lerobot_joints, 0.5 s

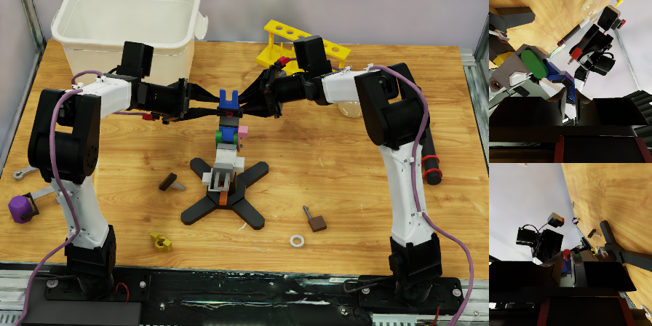R joints 24 122 80 6 -59 75, 375 43 153, 4 95 -30, -29 -28 -92, 14. L joints -11 90 57 -16 56 -97, 320 83 205, 21 -88 -42, 83 -7 56, 16. Camera -668 0 1199, 64 2 -77, 3 -100 0
{"right_j1.pos": 24.4, "right_j2.pos": 121.8, "right_j3.pos": 80.2, "right_j4.pos": 5.8, "right_j5.pos": -58.7, "right_j6.pos": 74.5, "right_grip.pos": 16, "left_j1.pos": -10.7, "left_j2.pos": 90.5, "left_j3.pos": 56.6, "left_j4.pos": -15.9, "left_j5.pos": 56.0, "left_j6.pos": -97.2, "left_grip.pos": 18}

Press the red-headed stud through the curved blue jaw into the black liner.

{"right_j1.pos": 24.7, "right_j2.pos": 119.5, "right_j3.pos": 80.1, "right_j4.pos": 8.8, "right_j5.pos": -59.7, "right_j6.pos": 74.5, "right_grip.pos": 0, "left_j1.pos": -10.7, "left_j2.pos": 90.5, "left_j3.pos": 56.6, "left_j4.pos": -15.9, "left_j5.pos": 56.0, "left_j6.pos": -97.2, "left_grip.pos": 0}
